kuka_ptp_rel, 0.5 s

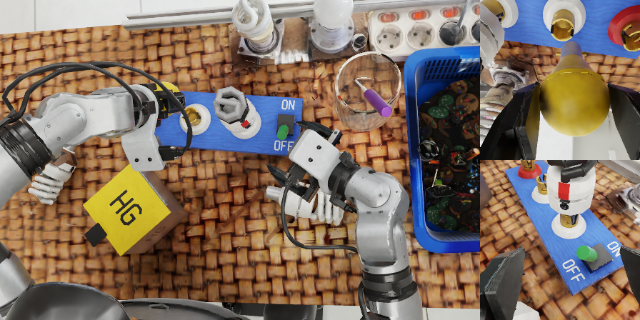R joints -10 -40 -8 -21 23 36 57, 279 -131 101, 47 76 -45, 85 -53 -1, 73. L joints -130 43 -124 9 1 -28 -42, 341 57 140, 33 -6 -94, -4 100 -8, 52. Camera 145 -202 853, 15 19 -97, 4 -98 -18

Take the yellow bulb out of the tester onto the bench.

R: GRIP(71.7)
L: PTP_REL {A1 1.70, A2 10.20, A3 -1.41, A4 -8.43, A5 -2.47, A6 9.78, A7 4.13}
L: GRIP(40.5)
